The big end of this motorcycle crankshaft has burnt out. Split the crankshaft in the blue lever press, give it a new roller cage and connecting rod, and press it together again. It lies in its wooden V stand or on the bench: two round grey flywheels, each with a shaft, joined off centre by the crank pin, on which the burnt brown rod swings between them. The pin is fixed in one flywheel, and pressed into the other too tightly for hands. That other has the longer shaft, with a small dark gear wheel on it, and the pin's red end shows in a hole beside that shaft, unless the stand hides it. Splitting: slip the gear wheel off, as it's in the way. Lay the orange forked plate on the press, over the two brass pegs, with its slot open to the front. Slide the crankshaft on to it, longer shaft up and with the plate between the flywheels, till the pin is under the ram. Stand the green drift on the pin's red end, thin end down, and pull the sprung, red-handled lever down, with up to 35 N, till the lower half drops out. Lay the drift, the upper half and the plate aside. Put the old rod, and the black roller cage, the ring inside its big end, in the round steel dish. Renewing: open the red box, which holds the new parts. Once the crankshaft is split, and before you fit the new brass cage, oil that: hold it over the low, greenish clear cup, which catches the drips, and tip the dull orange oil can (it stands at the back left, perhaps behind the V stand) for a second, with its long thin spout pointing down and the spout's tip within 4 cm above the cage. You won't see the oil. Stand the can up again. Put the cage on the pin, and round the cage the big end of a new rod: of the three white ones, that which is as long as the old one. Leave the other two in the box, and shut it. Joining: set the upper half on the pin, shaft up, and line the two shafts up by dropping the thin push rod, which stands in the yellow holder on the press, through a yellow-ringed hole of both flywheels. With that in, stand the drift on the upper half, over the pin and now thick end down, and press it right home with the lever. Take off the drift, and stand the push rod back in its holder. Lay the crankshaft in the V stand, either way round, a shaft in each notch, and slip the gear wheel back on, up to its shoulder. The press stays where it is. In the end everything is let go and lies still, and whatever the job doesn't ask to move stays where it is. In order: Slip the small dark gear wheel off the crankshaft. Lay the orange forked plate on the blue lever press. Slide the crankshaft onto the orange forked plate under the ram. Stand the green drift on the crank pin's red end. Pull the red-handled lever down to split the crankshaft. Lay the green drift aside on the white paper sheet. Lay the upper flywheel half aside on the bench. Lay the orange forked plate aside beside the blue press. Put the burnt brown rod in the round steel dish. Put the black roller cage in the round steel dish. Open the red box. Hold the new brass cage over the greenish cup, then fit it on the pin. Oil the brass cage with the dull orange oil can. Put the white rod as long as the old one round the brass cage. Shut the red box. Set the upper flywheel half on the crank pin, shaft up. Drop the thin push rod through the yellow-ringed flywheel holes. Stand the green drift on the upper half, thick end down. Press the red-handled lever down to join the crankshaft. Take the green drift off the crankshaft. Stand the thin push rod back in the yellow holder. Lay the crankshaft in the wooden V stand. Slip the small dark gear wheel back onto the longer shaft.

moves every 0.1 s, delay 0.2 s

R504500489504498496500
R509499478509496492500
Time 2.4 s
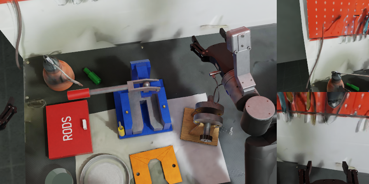C568 R551679359472528592596499529070e585704228 L422676313512525596599498488070e448704190

R517503460514493486500
R521505448518490481500
R522510440519490478500
R521513438519490477500
R519515437519491477500
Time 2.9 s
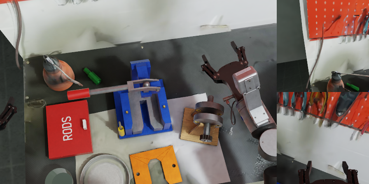C568 R558676340464506593587465536070e599699206 L422676313512525596599498488070e448704190

R519517438519492477500
R515520441518492479478
R513524445517494480478
R507527452515495482486
R502528459513496484500
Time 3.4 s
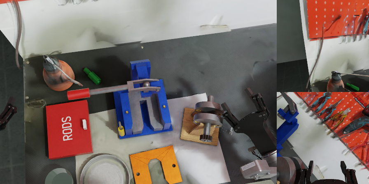C568 R565680309447487584558422524051e606684176 L422676313512525596599498488070e448704190

R494530466513495484500
R488532470514494485500
R483531477514493486500
R481529483513493487500e491510506
R485519491509495491500e514499505
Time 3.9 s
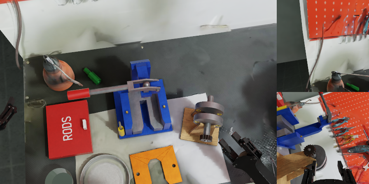C568 R559696290431485571528404506049e596684169 L422676313512525596599498488070e448704190

R486516492505495493500
R492509495502497496500
R498503499e509497501
Re508497501
R499501498
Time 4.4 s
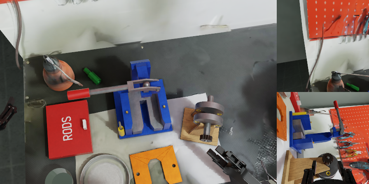C568 R555702288426485566517402497049e596685171 L422676313512525596599498488070e448704190

hold
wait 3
R493498508
R487495517501499500500
R484491519e513507516
R484493517e515504514
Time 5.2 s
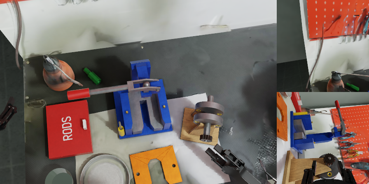C568 R552702290425486565517401498049e598686172 L422676313512525596599498488070e448704190

R488498507501498499470
R496497502501499500470
R500499501500500500481
R500501500500500500489
R500501500500500500489
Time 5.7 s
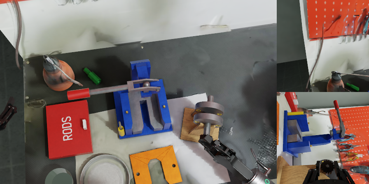C568 R548700294425484565517402496031e601687176 L422676313512525596599498488070e448703190

R500501500500500500489
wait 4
R498501492 L511501497496506504500
R497501484 L522503494493511508500
R498509483497503499490 L536505490490518515500
R501516486495505497490 L546508487486523518500
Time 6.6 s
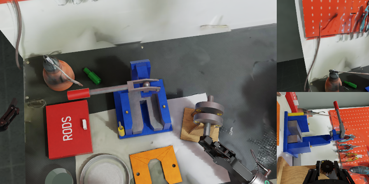C568 R547700291425484564517402495031e600686174 L426676312518530594598503481070e441700189

R503523490492507497490e494486482 L551509485486525521500
R505529494489509497490e492487483 L552509485488525522500
R503526496483508501490 L554512484488525522500
R501520499480507505490 L555512484489525523500
R500512501477505508490 L556514484491526523500
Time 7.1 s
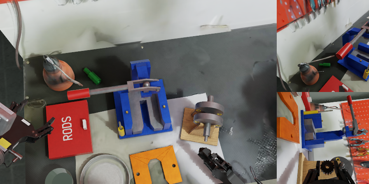C568 R549713287433501575513402513031e597681167 L452682304538561570575523438070e416686193

R499509503473504511490 L557516483493527523500
R500504503472503512490e518492501 L557518483495527523500e481456559
R500502501472502513490e526492506 L557518484497527522500e494460566
R501502498472501513490 L555521486499528523487
R504502498472502512490 L556522486501529522487
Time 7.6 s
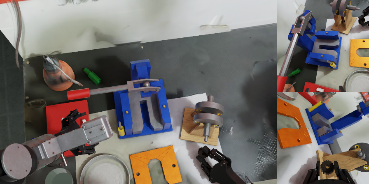C568 R550719289437527573534425557031e599678165 L481692296535584542527534410070e404666218

R508504497472504512490 L553524487502530521492
R509504497473505513490 L550525487503530520500e534468562
R510504499474505513490 L544525488503529520500e538465556
R510504500474504514490 L538524491505529521500
R509508502481503510490 L535524491505529520500
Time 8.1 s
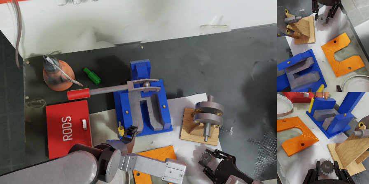C568 R553723286432546557553476582031e608677170 L507704289520593530466535413058e417652248

R507513504488503506490 L532524490504529519500
R503513503494501504490 L527523492503529519500e551466530
R500511502 L524521493502529519500e552463525
R499505501501500500516 L518517498503529519500
R500501500501500500516 L517517496501528517500
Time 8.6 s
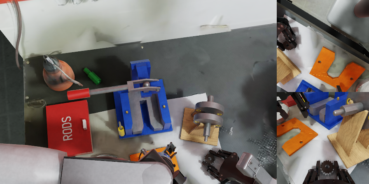C568 R556729287429550549557500582031e610680175 L523717284503596529417518447058e440640266

R500500500500500501512 L512513496500520513500
L508509497500513509500e530476504
L503504500500507504500e518478502
L499499505502503502500
L499500502
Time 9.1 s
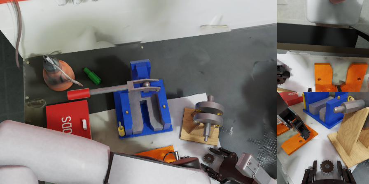C568 R555729287429549549557499582046e610680175 L529722282494595529403500477058e456631271

hold
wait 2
L500508500
L501515500
L501518498e510498501
L500517498e510496500
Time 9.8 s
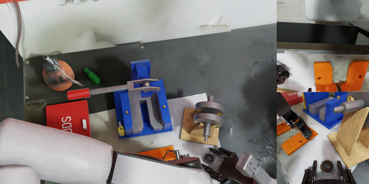C568 R555729287428549549557500582046e610681175 L529725283493595530403500478058e458629271

L498508502502500500474
L499503501501500500474
L500500500500500500484
L500500500500500500489
L500500500500500500489
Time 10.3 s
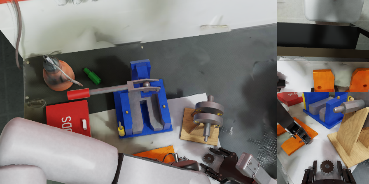C568 R555729287428549549557500582046e610680175 L529729283493595530403501477045e460629271

L500500500500500500489
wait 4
R508494493 L500490500
R516488486 L500480500
R514486490505500495500 L503466508502500499490
R507485497510499492500 L504459515503500499490e499466495
R498482504519497490500 L503456524503502500490e500460493
R495482509526496486500 L501456531504503501490
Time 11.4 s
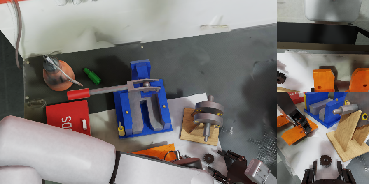C568 R560724284431549553556490582046e609676170 L529719284493595530403500477045e459623270

R492483509528495487500 L497464537502502501490
R492483508528493488500 L494473539
R494487507528493488500 L489485546499500500490e494486495
R496488508529493488500 L486493551498501499490e496490496
R497489507528492488488 L484496551
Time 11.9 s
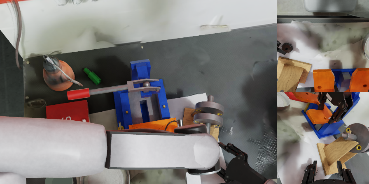C568 R558715289435533568538437567046e604677167 L528704300494595530401499483045e457612268

R498489507528491488488 L487499542500499499490
R499487507529490489492 L492501530
R501485508529490489500 L492501525501500499490
R502481509527489490500 L496500514
R502477510525488492500e511517528 L497500505
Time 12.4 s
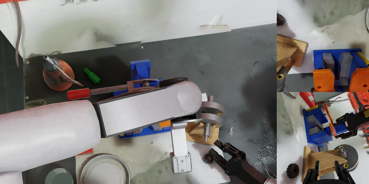C568 R556709291426511567511405528035e599684171 L522704320495595531401500485045e456611268

R502480510519490495500e525506524 L499500502
R499486505512490496500 L499500502e503494498
R498494502505495498500 L499499502e503494498
R500498502e508498503 L499498502
Re507497500 L500498502
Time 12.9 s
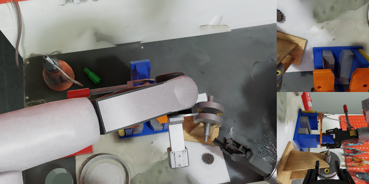C568 R557700295417499556501400500035e601690181 L521704320496595530401500485045e456611267

R499501499 L500498502
L500498502
L499498502
L499498502
L500498502
L500499502
L500499502
L499498502
L499498501
L499499501
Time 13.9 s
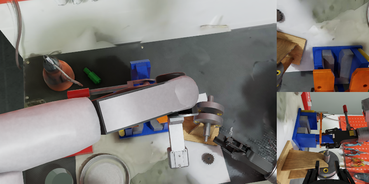C568 R557700295417500556500400500035e603690181 L521704320496595531401500485045e456611267

L499499502
L499499502
hold
L499502502
L499506502
L498507501
L499507500
L500508500
L500509499
L501506499
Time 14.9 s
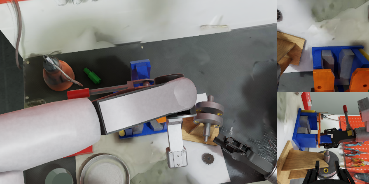C568 R557700295417500556500400500035e603690181 L521707321496595531401500485045e456612268

L500503500
hold
hold
R491500506
R482500512
R479496513e517497511
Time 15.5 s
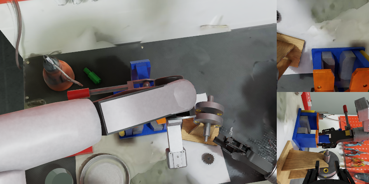C568 R556701296417500556500400500035e604690182 L521708321496595531401500485045e457613268

R480495512e523493511
R487500503500498499473
R495499500501498499473
R499498501501499500483e512494503
R500500501500500500492e511494502
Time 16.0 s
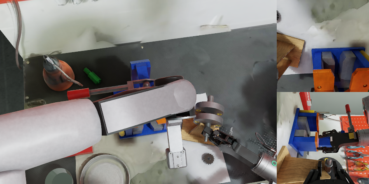C568 R549700300417500555500400499016e608689186 L521708321496595531401500485045e457613268

R500500499500500500492
R500500499500500500492
hold
hold
hold
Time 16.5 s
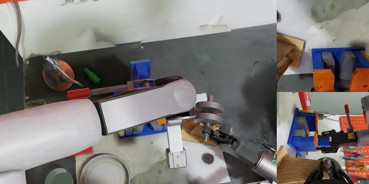C568 R549700300417499555500400499016e611688186 L521708321496595531401500485045e457613268

L500500500500499500514
L500500500500499500512
L500500499500500500508
L501501498
L501501498
L501500498
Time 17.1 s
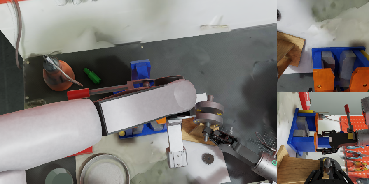C568 R549700300417499555500400499016e611687186 L521708321495595532401501484055e456611267

L501500498
L501501498
L501488494
L502475490
Re513492502 L495472489504500500489
Re516490503 L487478488508500501489
R499490500 L473484484512501502493
R499480500 L464485483516500503500
R489477503 L453492485516499503500
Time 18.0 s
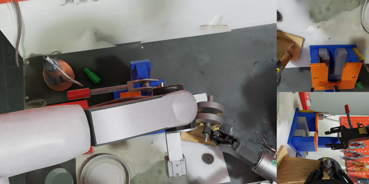C568 R549700300417501555499400501016e615685187 L516697316494590542401501484045e450604263

R478478505e505500507 L449497490514499503500
R468482504e502504510 L448502493512498503500e475486482
R464484504501498502490 L452504495511498502500e479490484
R465483493493495502490 L459514505509498503500
R468480483487493503490 L466524513507497502500
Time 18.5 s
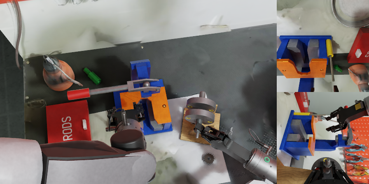C568 R539696302417503556498400502016e618683189 L492695313488575565402501481045e437598256

R468480475483491502490 L471531517505497502500
R469483475479490501490 L472533520505497502500e488533512
R473484478478490500490 L481532524502499501500e485538511
R476486482478490499490 L486535523
R480489487478491499490 L491529526
